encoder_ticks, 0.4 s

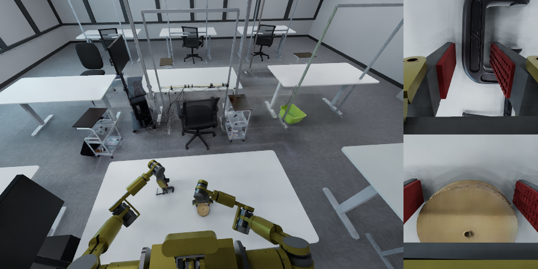R joints -54 109 -155 74 26 -105 -110, 415 -62 4, 0 0 -100, 1 -100 0, 83. L joints -141 -90 143 -59 -42 90 40, 572 224 19, 1 -10 -99, -99 -11 0, 34. Camera -55 -27 1261, 70 -5 -72, -7 -100 0
1433,3283,284,2895,2344,856,800,83,443,1022,3678,1376,1565,3072,2500,34

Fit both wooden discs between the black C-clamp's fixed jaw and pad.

1404,3283,283,2932,2320,830,811,83,443,1022,3678,1376,1565,3072,2500,34
